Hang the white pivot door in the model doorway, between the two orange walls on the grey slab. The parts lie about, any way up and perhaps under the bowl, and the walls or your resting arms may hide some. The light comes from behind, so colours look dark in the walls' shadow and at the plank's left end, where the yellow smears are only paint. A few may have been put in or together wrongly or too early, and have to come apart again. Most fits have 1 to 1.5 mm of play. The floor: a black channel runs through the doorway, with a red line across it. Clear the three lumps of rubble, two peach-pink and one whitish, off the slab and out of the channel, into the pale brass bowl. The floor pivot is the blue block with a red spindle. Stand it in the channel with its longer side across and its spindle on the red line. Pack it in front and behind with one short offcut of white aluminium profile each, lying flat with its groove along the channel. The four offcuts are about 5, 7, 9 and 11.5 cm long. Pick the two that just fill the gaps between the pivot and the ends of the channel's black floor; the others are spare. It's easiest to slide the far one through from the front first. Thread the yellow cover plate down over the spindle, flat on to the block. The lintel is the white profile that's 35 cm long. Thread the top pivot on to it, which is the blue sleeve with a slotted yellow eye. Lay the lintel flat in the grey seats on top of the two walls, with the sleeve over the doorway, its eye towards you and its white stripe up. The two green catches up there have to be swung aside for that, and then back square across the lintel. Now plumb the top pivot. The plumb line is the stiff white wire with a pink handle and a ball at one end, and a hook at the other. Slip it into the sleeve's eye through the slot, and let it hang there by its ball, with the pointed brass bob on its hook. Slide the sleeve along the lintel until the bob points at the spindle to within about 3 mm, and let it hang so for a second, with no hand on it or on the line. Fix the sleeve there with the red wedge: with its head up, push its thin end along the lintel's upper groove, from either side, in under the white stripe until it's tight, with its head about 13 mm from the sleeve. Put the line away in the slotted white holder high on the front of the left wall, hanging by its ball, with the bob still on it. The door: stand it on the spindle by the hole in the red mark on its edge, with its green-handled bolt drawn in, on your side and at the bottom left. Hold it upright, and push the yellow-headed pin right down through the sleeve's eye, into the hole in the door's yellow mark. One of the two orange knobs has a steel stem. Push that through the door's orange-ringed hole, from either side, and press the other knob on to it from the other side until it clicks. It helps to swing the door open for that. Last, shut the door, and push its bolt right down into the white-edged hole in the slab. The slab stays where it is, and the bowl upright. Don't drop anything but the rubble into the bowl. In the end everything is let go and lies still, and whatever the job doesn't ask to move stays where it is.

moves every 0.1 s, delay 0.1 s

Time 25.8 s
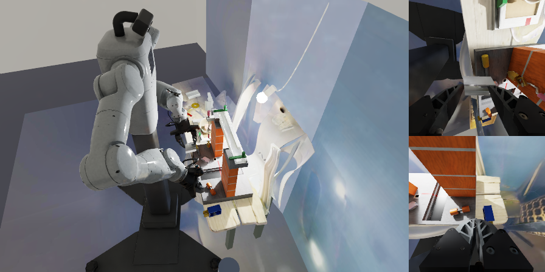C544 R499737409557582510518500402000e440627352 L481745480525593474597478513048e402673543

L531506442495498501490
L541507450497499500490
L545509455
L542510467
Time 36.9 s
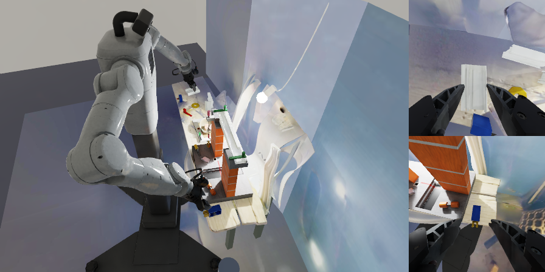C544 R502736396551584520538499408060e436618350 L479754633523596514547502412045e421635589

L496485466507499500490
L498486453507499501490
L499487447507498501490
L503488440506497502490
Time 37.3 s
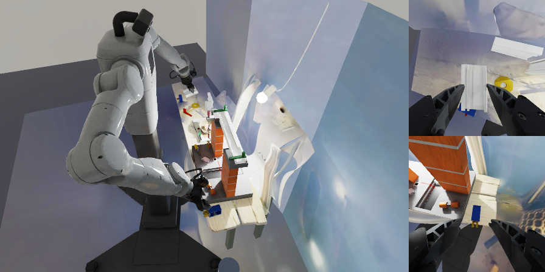C544 R502736396551584520538499408060e436618350 L476749619521594526550513414045e413628589

L503490439506497502490
L505491435505497502490
L503493434504496504490
L506494431503497504490
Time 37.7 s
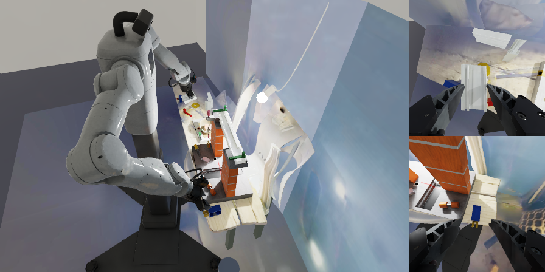C544 R502736396551584520538499408060e436618350 L475745596513592538554525420045e409633586

L507495429503498503490
L507496429501499502490
L508497430499500501490e511545478
L507498446e511533482
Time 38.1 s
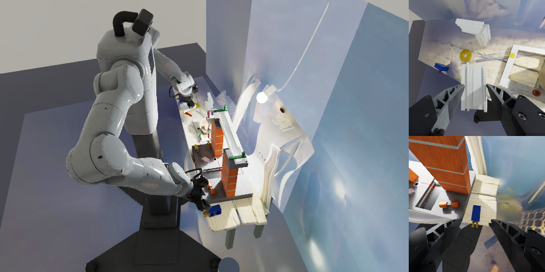C544 R502736396551584520538499408060e436618350 L475743569505590543556533424045e413648581

L507498460498500500490
L504498475
L504499481
L503499486e557479525
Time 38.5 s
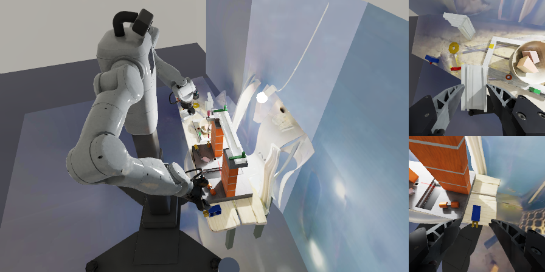C544 R502736396551584520538499408060e436618350 L476743553504592540556531423045e419656577

L505498487501503500490e558480519
L506498486
L505498484
L505498483500501500490
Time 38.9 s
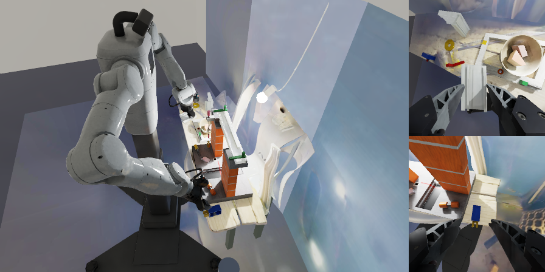C544 R502736396551584520538499408060e436618350 L476743546504592540555531423045e440650583

L506498482499502500490
L506499471498502499490
L505500461497502500490
L509499449496504499490
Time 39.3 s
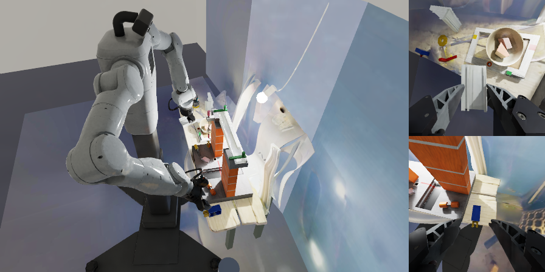C544 R502736396551584520538499408060e436618350 L476743537503593537554530421045e454648581

L511500441495505498490
L512501437494506498490
L511502437494505498490
L512502437495505497490e533509452
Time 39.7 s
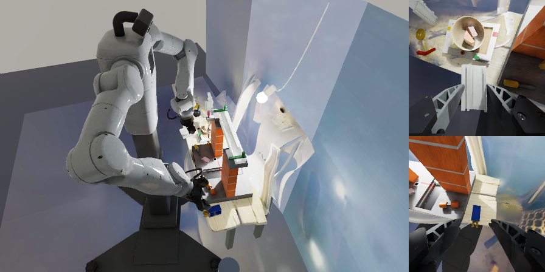C544 R502736396551584520538499408060e436618350 L478743512506595529549523416045e474652567

L514502437495506497490e529508450
L518503437495507496490
L519503438496508495490
L524504438496509495490
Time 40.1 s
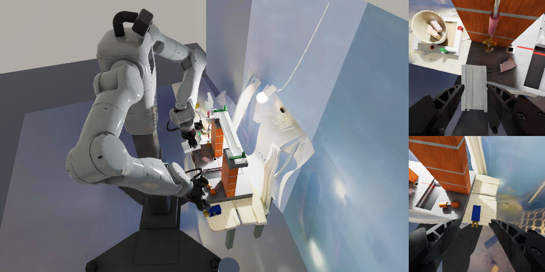C544 R502736396551584520538499408060e436618350 L484744482512597520540514409045e486656544

L529506440496509495490e515496449
L538509447495509495490e514490456
L548509454496511494490
L545509468497508495490
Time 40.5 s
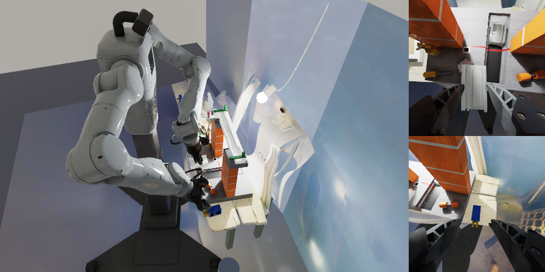C544 R502736396551584520538499408060e436618350 L495747457521597510525505403045e491656525

L539508476496506496490
L524505491498502498490
L510501499
L503499500
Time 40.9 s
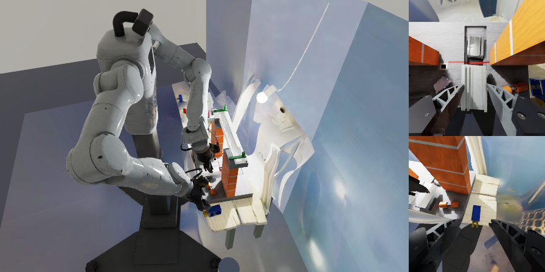C544 R502736396551584520538499408060e436618350 L507749449525597505518500402045e492655519

L503499501
L503500502
L503500501
L503500501
L503500501
L503499501
L503499501
L503500501
L502500501
L502500501
L501508501500500499508
L501516501
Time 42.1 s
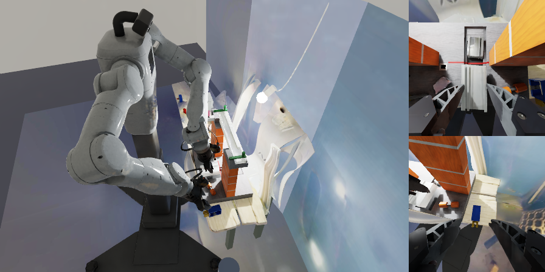C544 R502736396551584520538499408060e436618350 L507750449525597504518500402045e491656518

L500513503
L501511503
L501511501
L500509502
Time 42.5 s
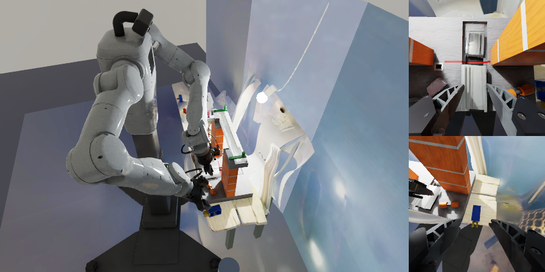C544 R502736396551584520538499408060e436618350 L507755449526597504518500402046e490657517

L501508501
L502508501
L501507502
L498504500
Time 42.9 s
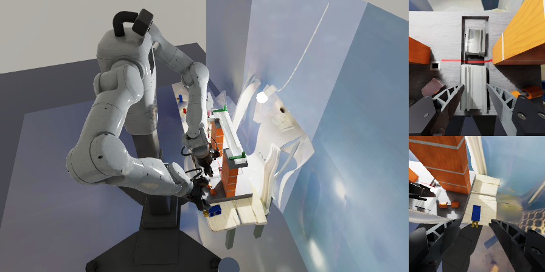C544 R502736396551584520538499408060e436618350 L507758449525597505518500402046e489659516

L496502500e502497497
L495501499e502497497
L497499500
hold
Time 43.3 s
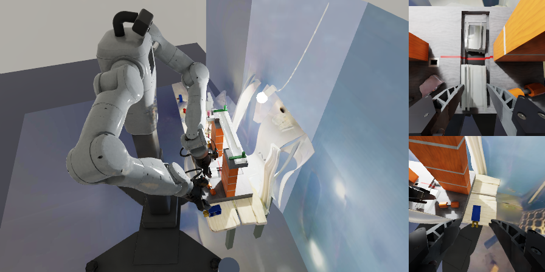C544 R502736396551584520538499408060e436618350 L505759449525597505518500402046e489658516

hold
hold
hold
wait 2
L500500500500499500514
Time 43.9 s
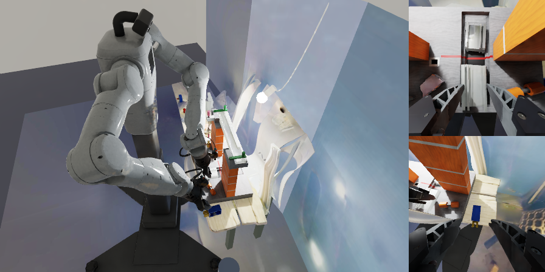C544 R502736396551584520538499408060e436618350 L505758449526597505518500402046e489658516

hold
L501500500500500500496
L501500500500500500492
hold
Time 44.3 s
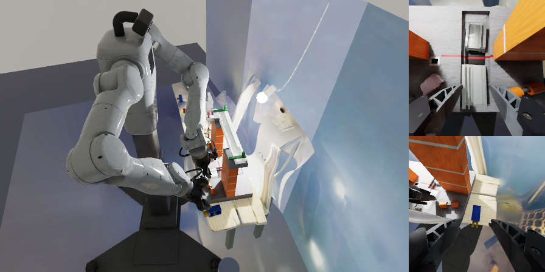C544 R502736396551584520538499408060e436618350 L505758449525597505518500402052e489658516

hold
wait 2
L499493500
L497485499
L497482498
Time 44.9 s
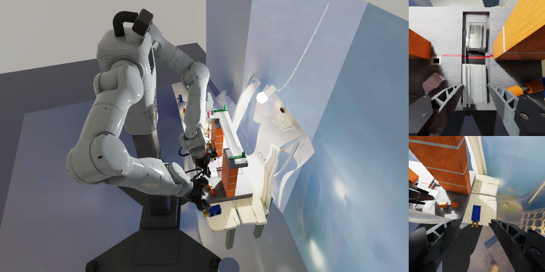C544 R502736396551584520538499408060e436618350 L504757449525597505518500402050e489658516

L497482499
L499489500
L501496500
hold
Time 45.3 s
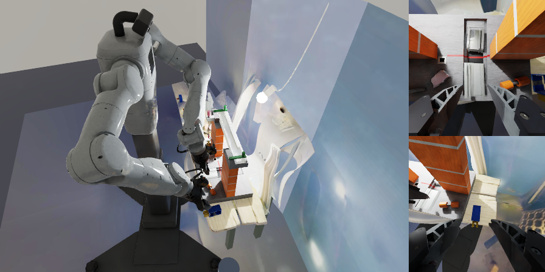C544 R502736396551584520538499408060e436618350 L503751448525597504518500402050e491656518

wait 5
L490499513500496500500
L480498526499493499500
L468498541498491499472
L460498549498489500472
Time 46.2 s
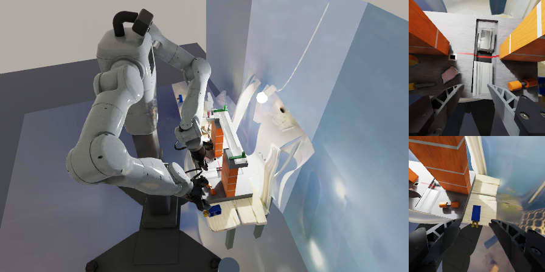C544 R502736396551584520538499408060e436618350 L499750456527596506526498404044e491656524

L463498556499488500484
L470496558499488500500e491494548
L480496563499487500500
L490494564499486500500
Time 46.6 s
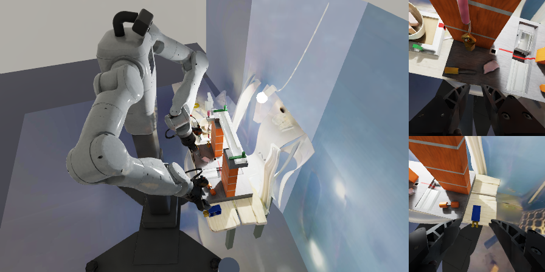C544 R502736396551584520538499408060e436618350 L486749479527596509544496411023e487655544

L499494565500485500500
L505493564501485500500
L509493564502485499500e462484552
L512492563502485498500e457484547
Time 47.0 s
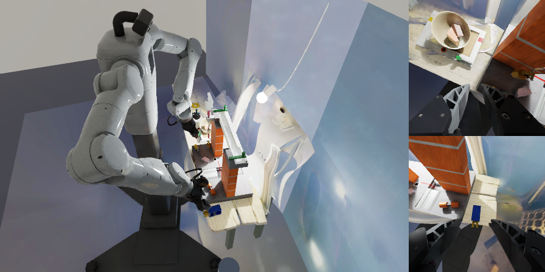C544 R502736396551584520538499408060e436618350 L487746506525596515563496422023e478647566

L508494564503483499500
L510494563504482498500
L509496552505484498500
L507498542505487498500
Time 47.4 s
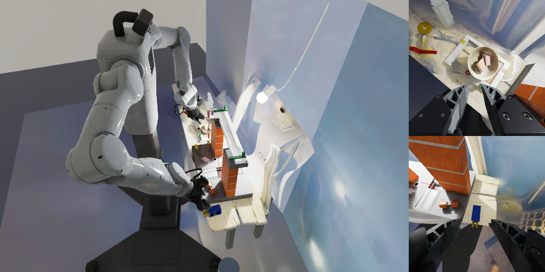C544 R502736396551584520538499408060e436618350 L491744532522594525579498439023e464640581

L504500522502493499500e486500507
L501501507e490503503
hold
hold
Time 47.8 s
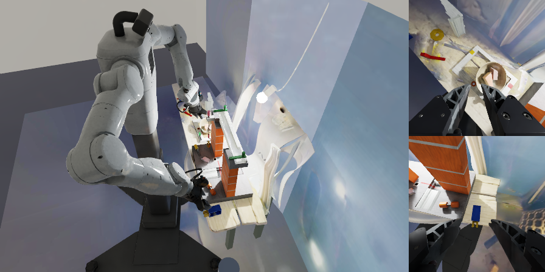C544 R502736396551584520538499408060e436618350 L492743540521593530585498447023e460639584

hold
hold
L503509503
L506519506501501500500
L506522508
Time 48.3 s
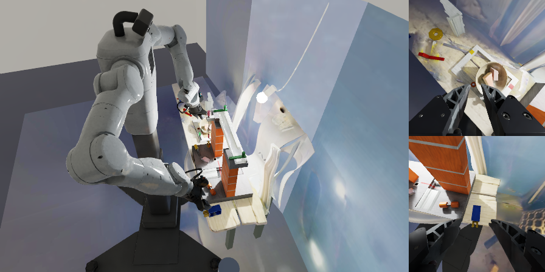C544 R502736396551584520538499408060e436618350 L493746540521593530584498446023e460640583

L504521507
L502515506
L501510504e494508498
L501505501e494506499
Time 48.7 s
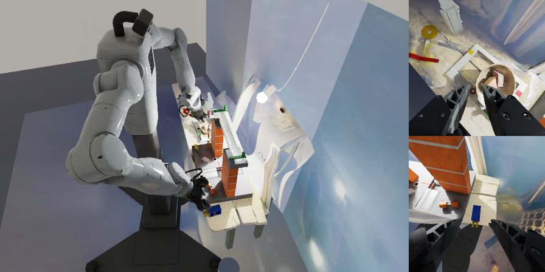C544 R502736396551584520538499408060e436618350 L495753543521593531584499446023e460643582

L499502500
L500500499500500500477
L500500499500500500477
L500500499500500500491
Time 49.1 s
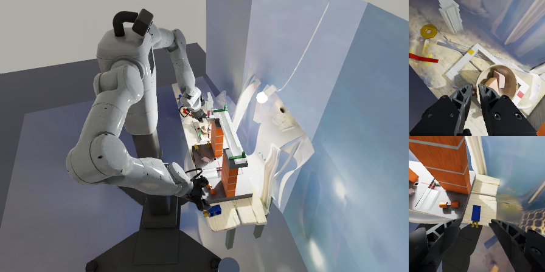C544 R502736396551584520538499408060e436618350 L495754543521593531584499446007e459644581

hold
hold
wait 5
L498491502497500499497
L496482504493500498497
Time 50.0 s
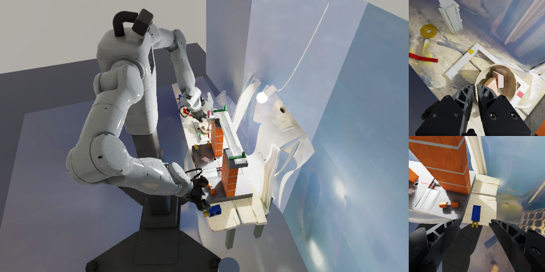C544 R502736396551584520538499408060e436618350 L495753543521593530584498446004e458643582

L494481508491499497497
L493485508489499496497
L492489509489500497497
L492490509490500497497
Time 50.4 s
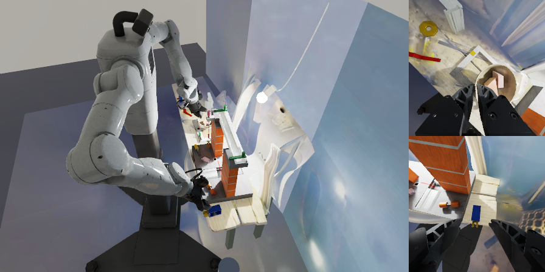C544 R502736396551584520538499408060e436618350 L493747546525595517584487448004e449634589

L496494505494500498497
L498498502
L500499499
hold
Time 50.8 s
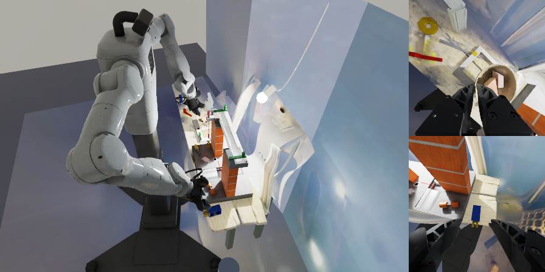C544 R502736396551584520538499408060e436618350 L491745548527596510584482449004e444628591

hold
L494499510
L487498521
L479499537
L474499543500501501497
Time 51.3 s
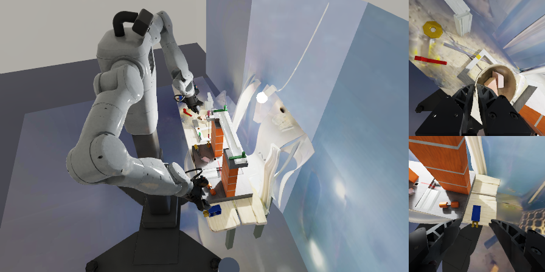C544 R502736396551584520538499408060e436618350 L488744553528596509583480448004e440623592

L473499551
L473499553501501501497
L477500555
L479501556501501501497
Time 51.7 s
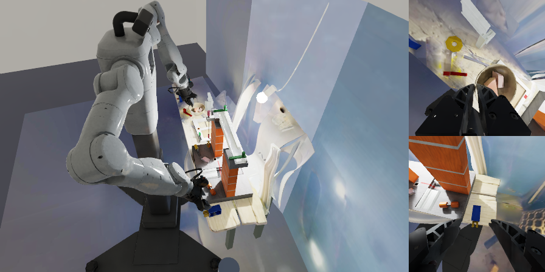C544 R502736396551584520538499408060e436618350 L479744572528596508582480446004e432612594

L484501557
L487502559
L493502559502500500497
L495503560502501500497
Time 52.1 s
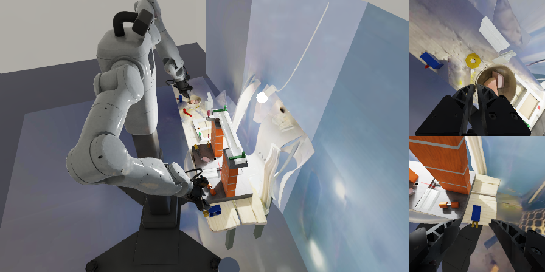C544 R502736396551584520538499408060e436618350 L474745594528596507581481445004e429607593

L499503560
L501504560501501500497
L505506558501502500497
L506508559
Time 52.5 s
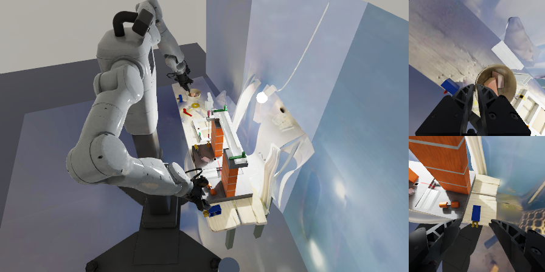C544 R502736396551584520538499408060e436618350 L474746616528596506580480443004e431611593

L509514550502501500497
L509520543
L505523525501501500497
L501522514
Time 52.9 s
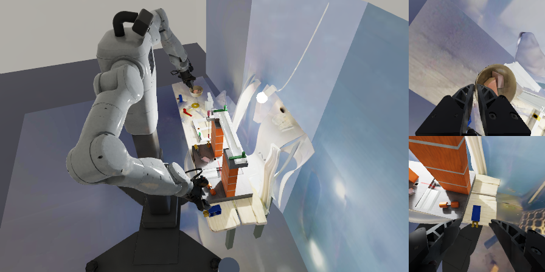C544 R502736396551584520538499408060e436618350 L478753634529596506579480442004e438622593

L498516506
L497510502
L498504503e496506499
L499502501e495504500
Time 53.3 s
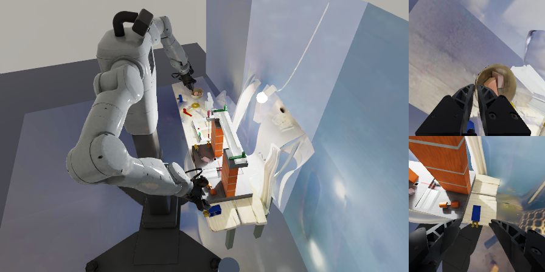C544 R502736396551584520538499408060e436618350 L478759636528596507579481441004e441630591

L500500501500500500514
L499500500500500501514
L499500500500500500510
hold
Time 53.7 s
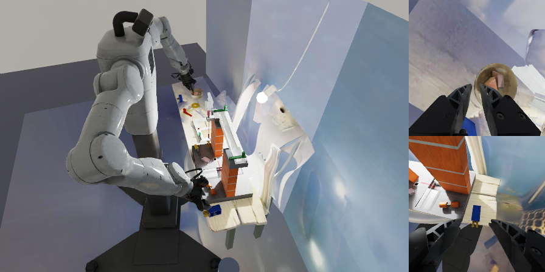C544 R502736396551584520538499408060e436618350 L477759636528596507579482441015e440630591

hold
hold
hold
L498493500
L496486500
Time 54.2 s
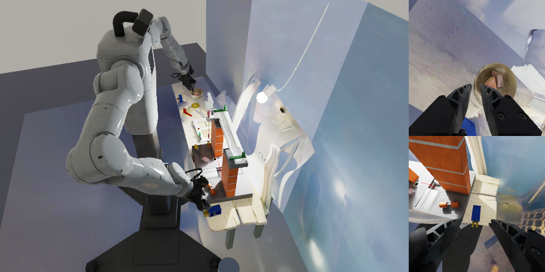C544 R502736396551584520538499408060e436618350 L477759636528596507578481441016e440629591

L496483500
L497484498
L499491498
L501497499
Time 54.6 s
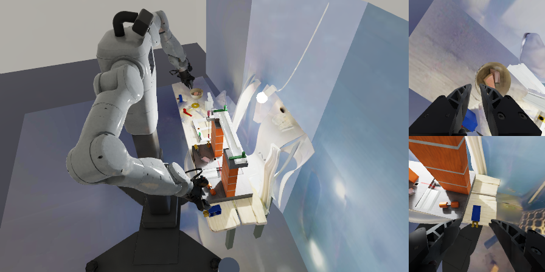C544 R502736396551584520538499408060e436618350 L475753636528596507579481441016e437623593

hold
hold
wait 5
L491497495506505498500
L482495490511510496500
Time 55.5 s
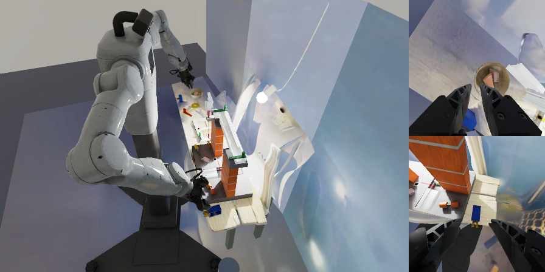C544 R502736396551584520538499408060e436618350 L476752636530595509577482439016e437622593

L470498480511515497520
L468500477512518497520
L465502476513518497512
L464503476513517496500
